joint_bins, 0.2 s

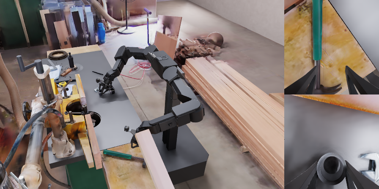R joints -57 60 84 -113 -77 -40 35, 562 -271 34, 58 13 -80, 23 -97 1, 44. L joints 53 -84 -67 88 78 -29 -49, 501 473 93, 35 -23 -91, -56 -83 -1, 51. Torso joints 100. Base. Camera 831 1559 1249, -28 -78 -56, -94 33 0

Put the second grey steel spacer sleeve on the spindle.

116 111 127 123 131 111 136 0 128 128 128 128 128 128 128 134 128 128 128 127
